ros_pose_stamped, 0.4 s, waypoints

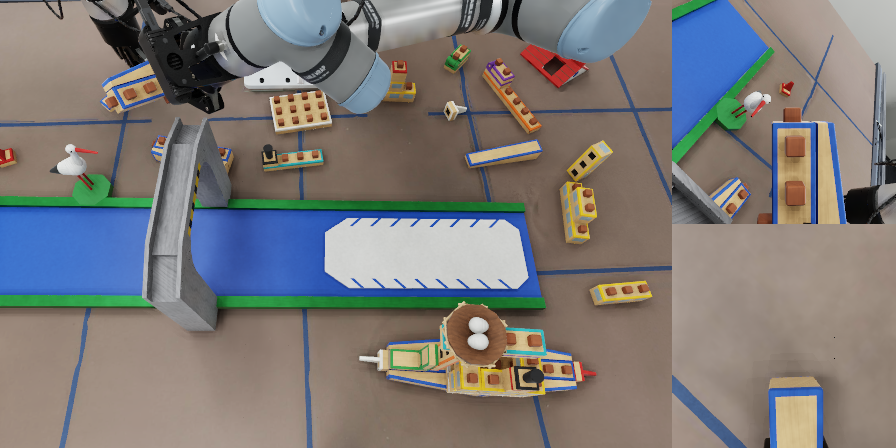R 108 -350 35, 0 2 -100, 70 71 1, 32. L 358 -198 283, -33 -65 -68, -68 -33 65, 14. Camera 845 -9 791, -42 7 -91, 8 100 5
right_pose: {position: {x: 0.1076, y: -0.3498, z: 0.0350}, orientation: {x: -0.380, y: -0.925, z: -0.008, w: 0.002}}
right_gripper: {position: 0.0320}
left_pose: {position: {x: 0.3580, y: -0.1976, z: 0.2826}, orientation: {x: 0.816, y: -0.417, z: 0.001, w: 0.401}}
left_gripper: {position: 0.0138}

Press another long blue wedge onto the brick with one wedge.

right_pose: {position: {x: 0.1080, y: -0.3508, z: 0.0486}, orientation: {x: -0.380, y: -0.925, z: -0.006, w: 0.002}}
right_gripper: {position: 0.0004}
left_pose: {position: {x: 0.3579, y: -0.1976, z: 0.2828}, orientation: {x: 0.816, y: -0.417, z: 0.001, w: 0.401}}
left_gripper: {position: 0.0000}
